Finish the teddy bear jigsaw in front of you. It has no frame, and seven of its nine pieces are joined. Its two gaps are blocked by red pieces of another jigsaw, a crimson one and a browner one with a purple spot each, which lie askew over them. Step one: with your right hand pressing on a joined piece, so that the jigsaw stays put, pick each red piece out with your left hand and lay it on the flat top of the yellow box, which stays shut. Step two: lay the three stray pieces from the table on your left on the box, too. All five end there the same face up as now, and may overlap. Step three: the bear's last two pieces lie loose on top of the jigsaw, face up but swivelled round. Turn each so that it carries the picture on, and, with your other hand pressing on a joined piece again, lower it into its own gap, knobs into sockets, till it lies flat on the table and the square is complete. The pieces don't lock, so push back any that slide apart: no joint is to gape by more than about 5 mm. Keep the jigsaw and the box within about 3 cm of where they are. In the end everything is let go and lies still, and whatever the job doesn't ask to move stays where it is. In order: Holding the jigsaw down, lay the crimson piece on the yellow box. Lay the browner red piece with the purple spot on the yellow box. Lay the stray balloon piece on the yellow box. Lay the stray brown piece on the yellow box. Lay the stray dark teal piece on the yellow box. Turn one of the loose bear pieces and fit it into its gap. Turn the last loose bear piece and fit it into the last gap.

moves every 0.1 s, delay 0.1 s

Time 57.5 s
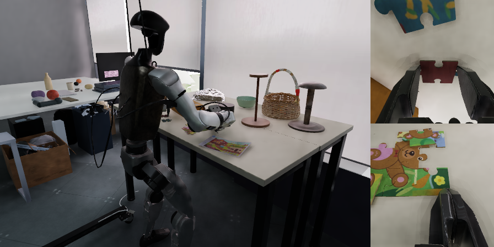C519 R531595514468554578591496541000e515561444 L470596566502597525400503496043e435520554

L500500500
L501499501
L502497501
L503494502
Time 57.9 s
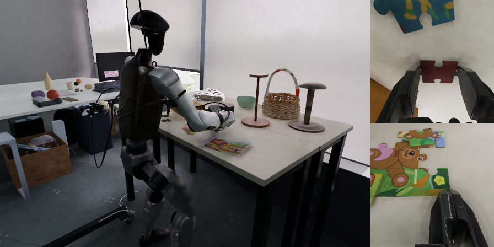C519 R531595514468554578591496541000e515561444 L470596566500597525400501497043e435519554

L503489501
L502486501
L504473502
L507463501
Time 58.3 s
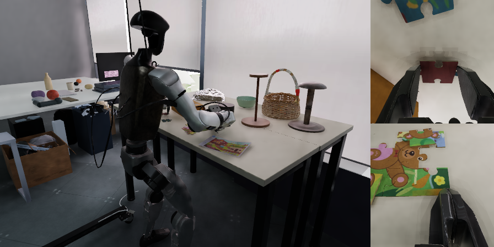C519 R531595514468554578591496541000e515561444 L470591567500597526400501496043e434517554

L521455509
L533454515
L538465522
L536476523
